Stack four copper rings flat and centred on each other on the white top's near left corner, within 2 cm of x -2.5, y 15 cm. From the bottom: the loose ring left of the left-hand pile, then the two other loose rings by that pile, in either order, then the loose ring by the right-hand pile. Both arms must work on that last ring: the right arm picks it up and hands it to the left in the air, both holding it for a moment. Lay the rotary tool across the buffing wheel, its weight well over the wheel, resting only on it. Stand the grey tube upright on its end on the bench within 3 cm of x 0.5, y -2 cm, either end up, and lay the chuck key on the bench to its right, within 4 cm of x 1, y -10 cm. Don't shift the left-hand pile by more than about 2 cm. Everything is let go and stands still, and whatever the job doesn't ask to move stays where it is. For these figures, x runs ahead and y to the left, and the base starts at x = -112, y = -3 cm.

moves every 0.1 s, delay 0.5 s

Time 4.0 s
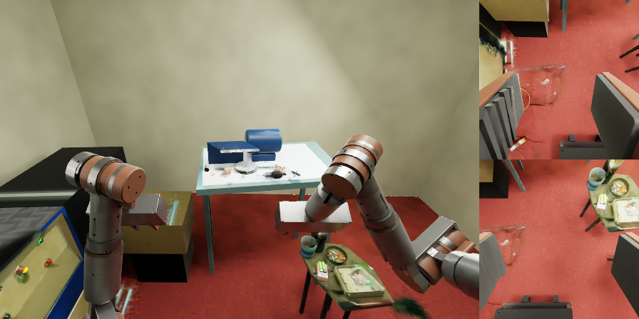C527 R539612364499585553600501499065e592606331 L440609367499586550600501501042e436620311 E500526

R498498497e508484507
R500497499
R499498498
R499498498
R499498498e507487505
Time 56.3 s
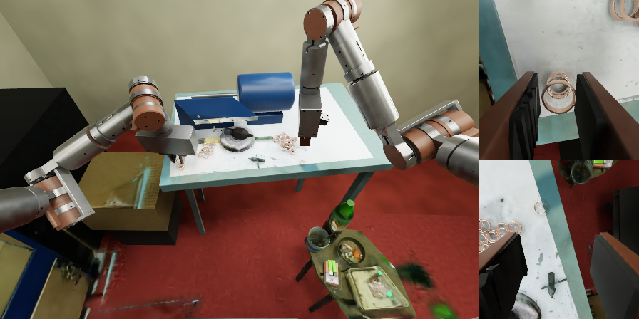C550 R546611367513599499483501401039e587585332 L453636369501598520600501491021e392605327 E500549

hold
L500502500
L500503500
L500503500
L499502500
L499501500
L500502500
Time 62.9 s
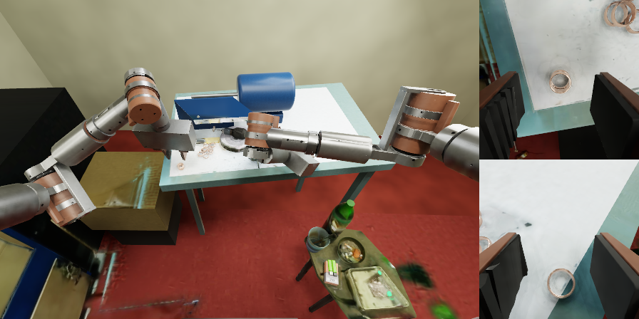C550 R555638376561560552564501423039e586583332 L452632369501598520600500491041e393603328 E500549

hold
hold
hold
hold
hold
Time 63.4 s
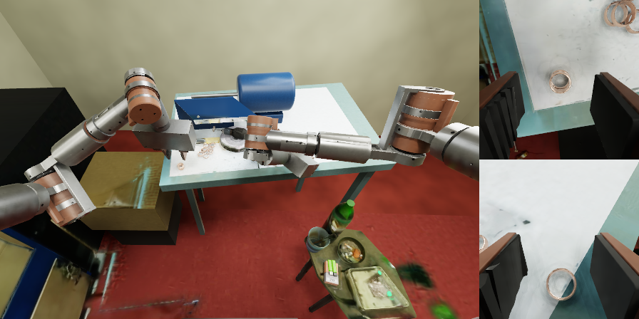C550 R555640376561559552564501423039e586583332 L452632369501598520600500491041e393603328 E500549

R500501499
R500502499
R500502499
R500502498
R500502499
R500502499
R500502499
R500503500
R500503500
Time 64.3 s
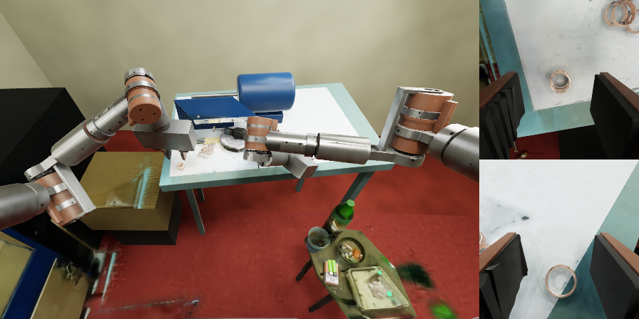C550 R555641376561559552564501423039e586583331 L452632369501598520600500491041e393603328 E500549

R500502499
R500500500
hold
R500499499
hold
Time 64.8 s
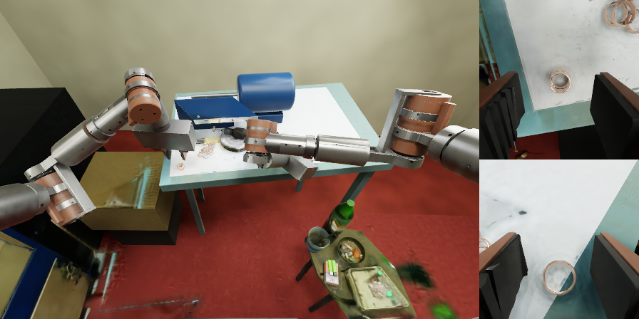C550 R555642376561559552564501423039e586584331 L452632369501598520600500491041e393603328 E500549

R500500500500500500461
R500500500500500500461
R500500500500500500480
R500499500500500500480
R500499499500500500480
R500480499
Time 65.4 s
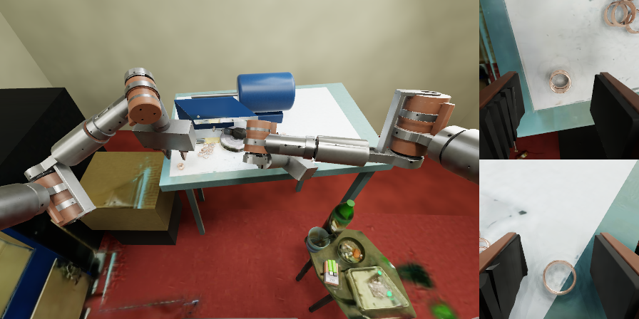C550 R555642376561559552564501423030e586584331 L452632369501598520600500491041e393603328 E500549

R500460500
R499473502
R499493501
hold
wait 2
R496495499499500503490 L503497500500500499500
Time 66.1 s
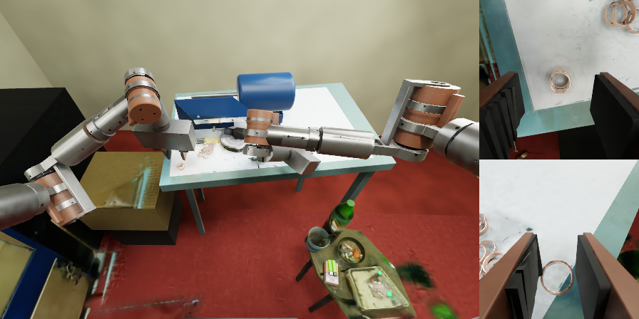C550 R555634375561559552564501423021e586580333 L452632369501598520600500491041e393603328 E500549

R492490498498500506490 L505494500
R492489499498501507490 L505493499500500498500
R492489499498501507490 L506493499
R492490499498501506490 L506494500500500499500
R486488498496501511490 L509489500500500497500
R480485496494502516490e507485505 L512484499500499496500
R483488498496502514490e507487504 L512486500500499497500
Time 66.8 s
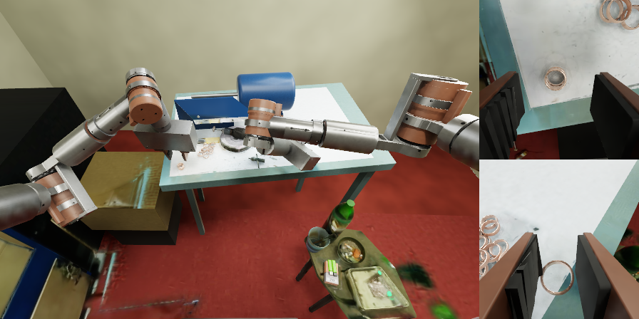C550 R553631375558564551564503423021e587577333 L454632368502598519600500491041e394603328 E500549

R487492499497501511490 L510488500500500497500
R488496498496501511490 L509489499e502491504
R494498499498501507490 L506493500e500492504
R495499499498501506490 L505493500500500498500
R491499498496501510490 L508490500500500497500
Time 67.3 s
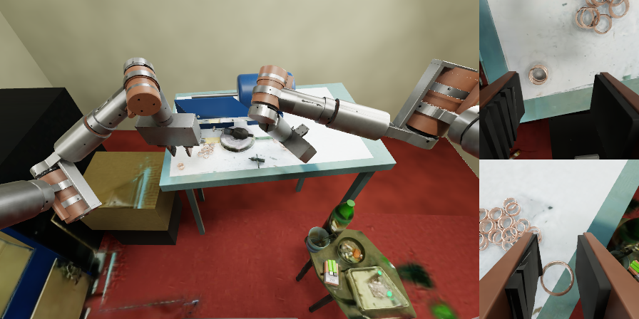C550 R545624373544578544561510421021e589573335 L458626368507598519600495492041e397601329 E500549

R491499498496502511490 L509489500500500498500
R496499499498502506490 L505493500
R495500499498501506490 L505493500500500498500
R492500498497501510490 L508490499500499497500
R492500498496501511490 L509489499
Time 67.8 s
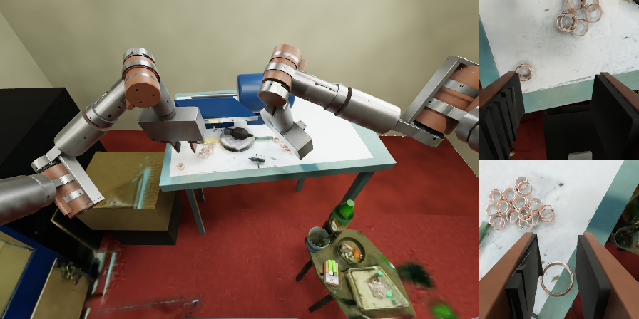C550 R539623373531587539558516420021e593573336 L462621368510598519599491492041e399598330 E500549

R496501499497501506490 L506494500
R496500499498501506490 L506493500500500498500
R492500499497501510490 L508490499499500497500e501492503
R492500499496502511490 L509489500500500497500e502491504
R496500499498501506490 L505493501
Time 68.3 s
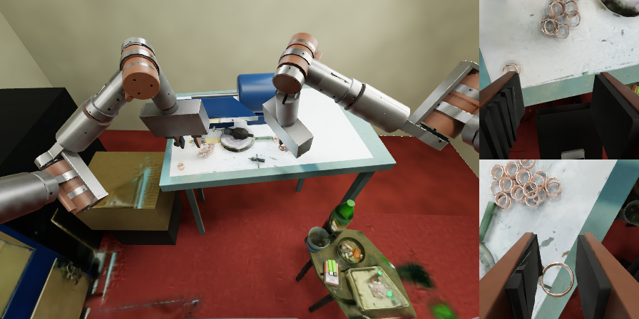C550 R535623372516593533553521418021e597575336 L467617368514597519599487493041e402596331 E500549

R495500499498501507490 L506494499500500499500
R491500498496501511490 L509491499499500498500
R493501498496501510490 L508491500500500497500
R491500498495502512490 L509492500500499497500
R489500498494502515490 L512493499500499497500
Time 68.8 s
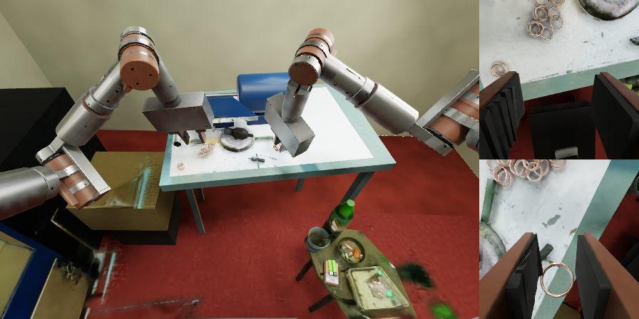C550 R532623371501596528548524416021e602579336 L470612367518597519598483493041e404593332 E500549

R494501498497501509490 L508495499
R494501498497501510490 L508496499500500498500
R488499498494502515490 L511496500500500496500
R488501497493502516490 L511497500499500496500
R488501497494502517490 L509498499499500497500
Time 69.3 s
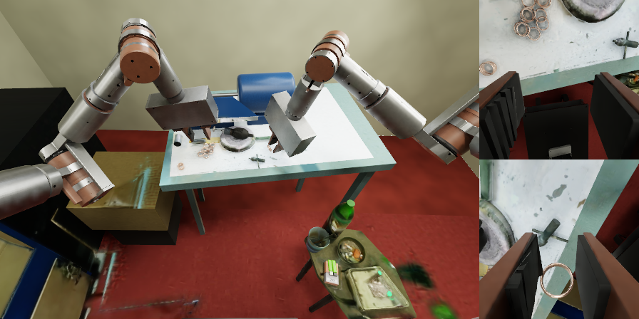C550 R526623370481596521541527413021e607584334 L475609367522596518598479494041e406591333 E500549

R489501497494502516490 L509498499500499496500
R488501497494502516490 L509499499500499496500
R487501497494502516490 L508500499500500496500
R488502497494502516490 L508499500500500496500
R488501497494502517490 L508500500499500497500
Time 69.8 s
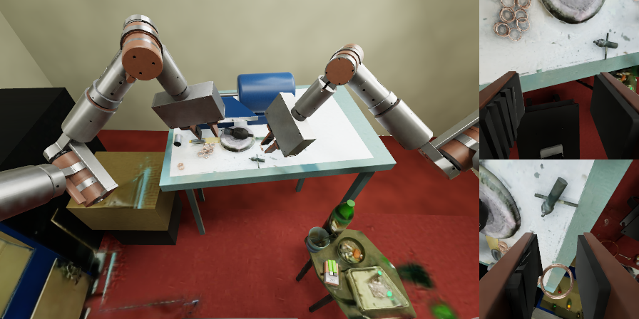C550 R520622369456589513531528409021e613593330 L480607367527595518596473494041e409591332 E500549

R488501496493502516490 L508500499499500497500
R488502496493502516490 L508499499500499496500
R488501497494502516490 L508499499500499496500
R488501497494502516490 L508500499500500497500
R487500497494501517490 L508500500500500497500e496501500
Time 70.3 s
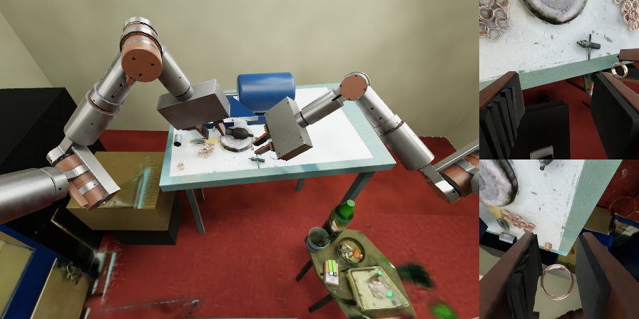C550 R512622368430572506519526405021e618606323 L485606367534592518594466494041e410593331 E500549

R487501496493501516490 L507500500500500496500e495501501
R488501496494502515490 L506500500500499497500
R493501497496501510490 L504500499
R493501497496501508490 L504500499500500498500
R491499499496501510490 L505500500500500497500
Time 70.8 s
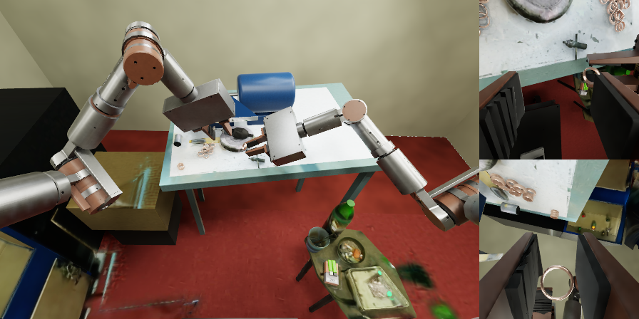C550 R505621366411546502508520402021e617619313 L490606366541590518591460495041e411595330 E500549

R491500498496501511490 L505500500499500498500
R495500498498501506490 L503500500
R498497499498500504490 L500498500500500499500e493497503
R497494500498500505490 L498497500e491497503
R497495500498501505490 L497497501500500499500
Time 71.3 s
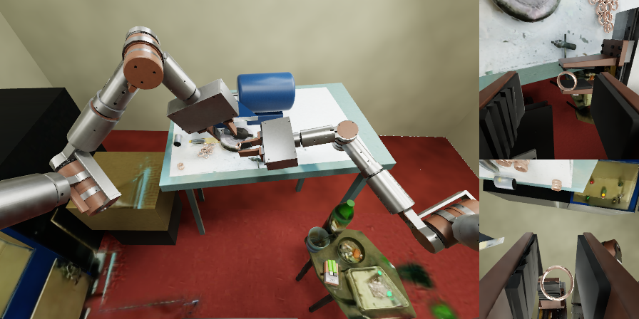C550 R500621365403525501502513401021e612628304 L493606366545587518589455496041e410596330 E500549

R497495500498501505490 L499497500
R497495500498500504490 L499497500500500499500
R497495500499500504490 L499497500
R498496500499500504490 L499498500500500499500
R498497499499500503490
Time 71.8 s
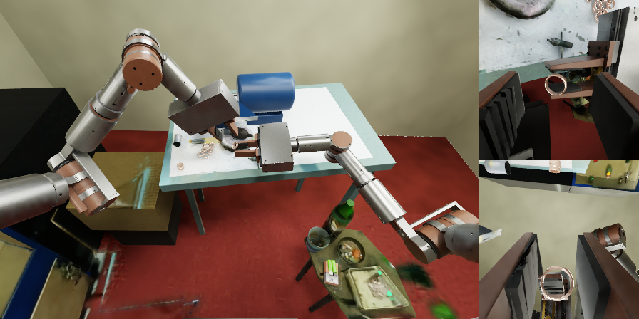C550 R498620365401513501500509400021e607631300 L494606366547587517588453497041e408596330 E500549

R498497500499501502490 L499499500
R499497500499501503490 L499498500500499499500
R499497499499500503490 L499498501
R498497500499500503490 L499498500
R498497500499500503490 L499498500
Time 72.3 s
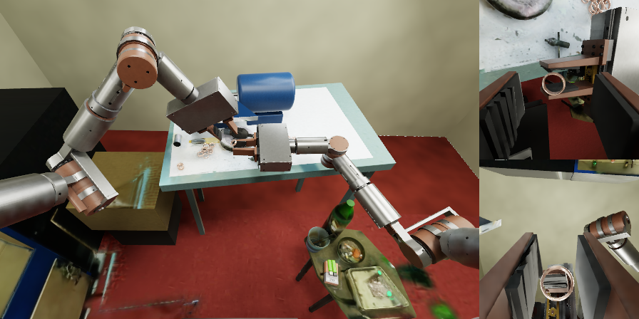C550 R496618365400505502499506400021e604632297 L493604366549586517587451496041e408596330 E500549

R498497500499500503490 L499498500500500499500
R499497500499500503490
R499497499499500503490 L499499500
R498497500499501503490 L499498501500500499500
R498497500499501503490 L499498501
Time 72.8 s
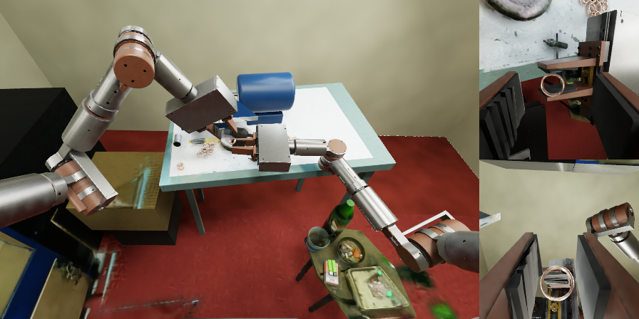C550 R495616365400500502498504400021e602633296 L493603366550585518587450497041e407596330 E500549

R499497499499500503490 L498499500
R499498500 L499499499
hold
hold
hold
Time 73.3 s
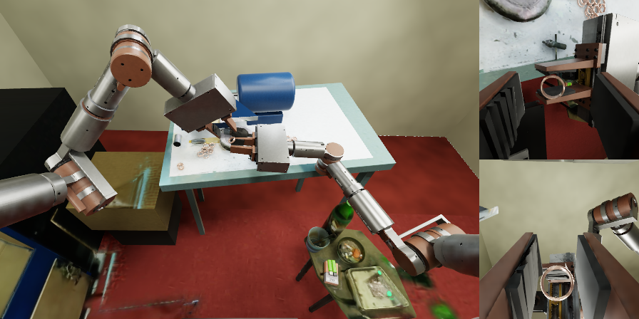C550 R494615365400494503497502400021e600634294 L493603366551584518586449497041e407596330 E500549

hold
R500493502
R499487504
R497488503
R497492501
R497494500
R496494500
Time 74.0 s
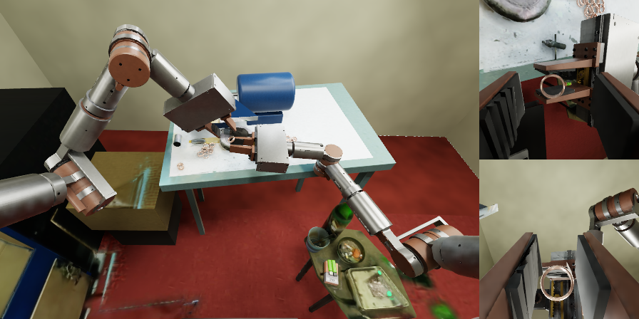C550 R494614365400492503497501400021e599634294 L492602366551584518586449497041e407596330 E500549

R497496500
hold
hold
hold
R500498500
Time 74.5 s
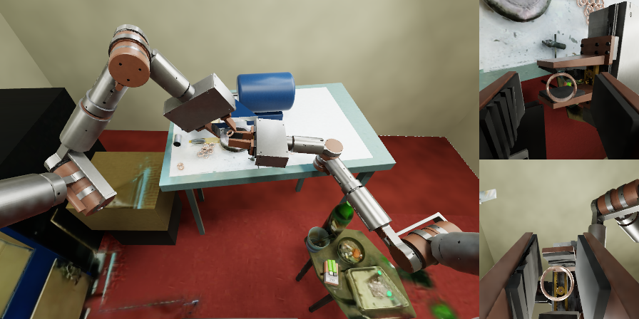C550 R493609366400491503497500400021e598633296 L492602366551584518586449497041e407596330 E500549

R498498500
R498498500
R498497499
R498498499
R498498500
R499498500 L500499500500500499460
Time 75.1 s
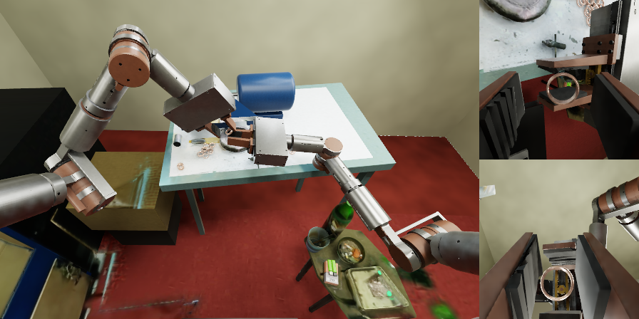C550 R493608366400491504496500400021e598633296 L492602366551584518586449497041e407596330 E500549

L500499500500500499460
L500500500500500500481
L500500500500500500481
L500500500500500500481
hold
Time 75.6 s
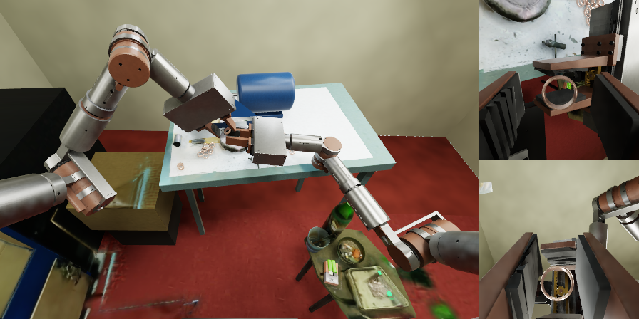C550 R492607366400491504496500400021e597633296 L492602366551584518586448497031e407596330 E500549

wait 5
R500500500500500500520
R500500500500500500520
R500500500500500500510
hold
hold
hold
R506498500
R512497500
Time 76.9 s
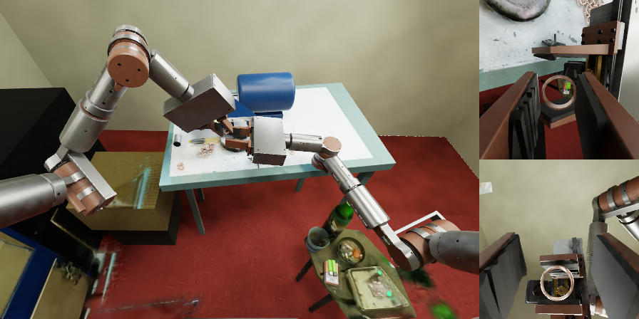C550 R492607366400491504496500400040e597633296 L492602366551584518585448497021e406597330 E500549

R513497500
R513497500
R514496501
R514497501
R513497500
R509498500
R508497500
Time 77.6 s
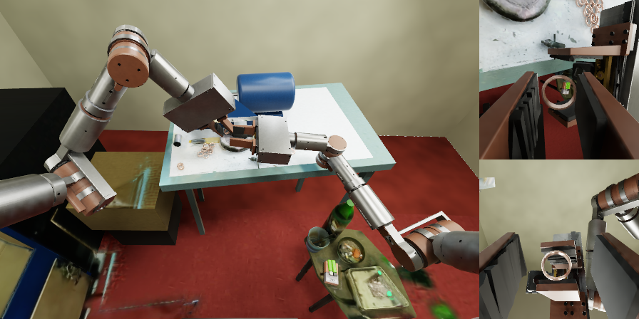C550 R495606366400492503496501400040e600633296 L493602366552584518585448497021e406597330 E500549

R511495500
R512494500
R512494500
R512493500
R512493501
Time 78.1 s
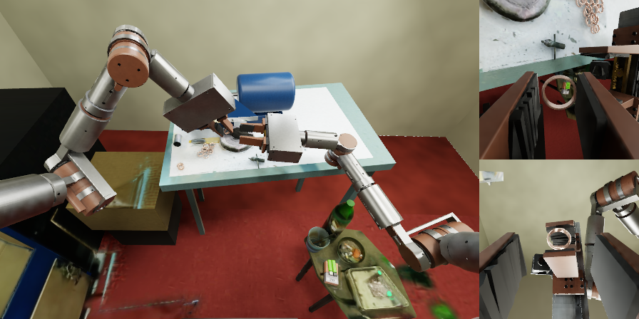C550 R502604366400492504496501400040e605633296 L493602366552584518585448497021e406597330 E500549

R512494500
R508496500
R514478500
R524458500
R516473501
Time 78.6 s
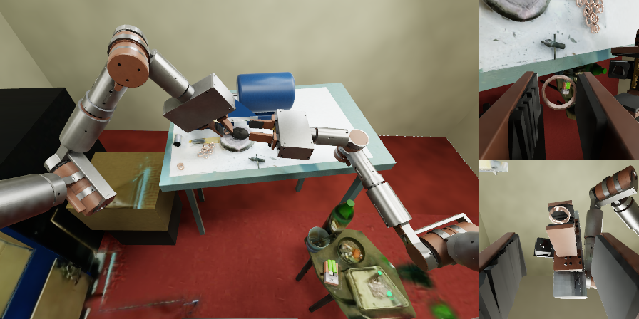C550 R508601366400492504496501400040e609633297 L493602366552584518585448497021e406597330 E500549

R503494501
hold
hold
hold
L478524504502501510490e490504499
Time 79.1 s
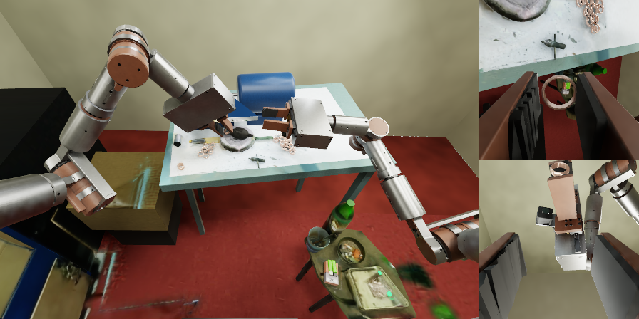C550 R517590366400491504496500400040e615631299 L493602366552584518585448497021e406597330 E500549

L425573509504502531490e469514496
L385598506502503545490e455520492
L403572499500504536490e463515493
L459527499500502515490e484506496
L493504500
hold
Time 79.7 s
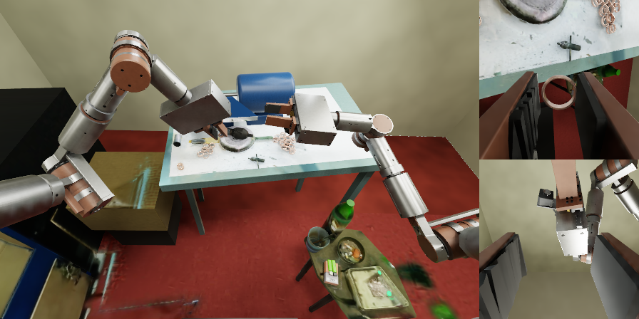C550 R517588366400491504496501400040e615631300 L483612367539590519592461495021e403598330 E500549

hold
hold
L501501500
L501502501
L501502500
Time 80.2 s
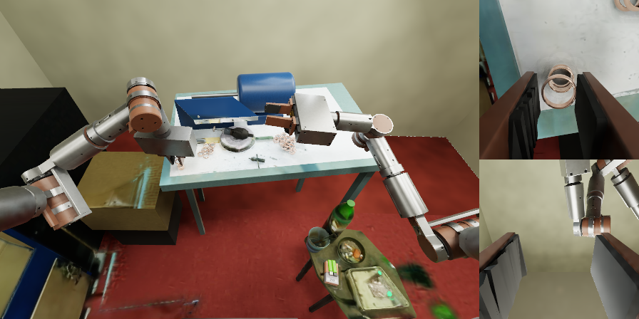C550 R517588366400491504496501400040e615631300 L452636368501598519600500491021e391604327 E500549

L501502500
L500502500
L500502500
L500503500
L500503500
L500503500
L500502500
L500502500
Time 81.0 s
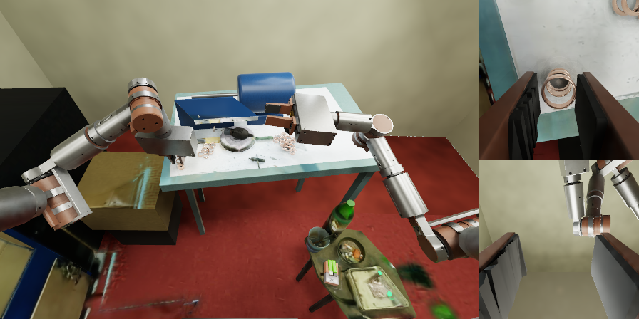C550 R517588366400491504496501400040e615631300 L453637368502598520600500491021e391604327 E500549

hold
hold
hold
hold
L499501499
